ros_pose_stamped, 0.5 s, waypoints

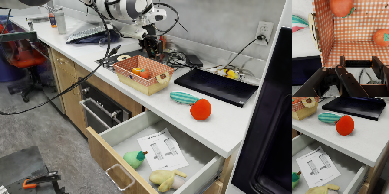R 766 286 358, 28 1 -96, -9 100 -2, 49. Camera 179 -447 695, 51 69 -51, 81 -59 0
pose: {position: {x: 0.7658, y: 0.2865, z: 0.3576}, orientation: {x: -0.048, y: 0.989, z: -0.003, w: 0.143}}
gripper: {position: 0.0486}

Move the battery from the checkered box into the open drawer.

pose: {position: {x: 0.6699, y: 0.1978, z: 0.3498}, orientation: {x: 0.268, y: 0.960, z: -0.002, w: 0.085}}
gripper: {position: 0.0082}
